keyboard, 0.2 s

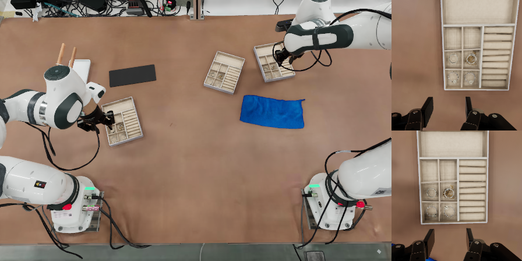R 408 917 684, 4 100 0, 98 -4 20, 50. L -391 906 351, 3 99 -11, 95 1 31, 50. Camera 1035, -1 93 35, 100 1 0

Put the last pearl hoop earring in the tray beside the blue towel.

R> d1 r5 s3 x1
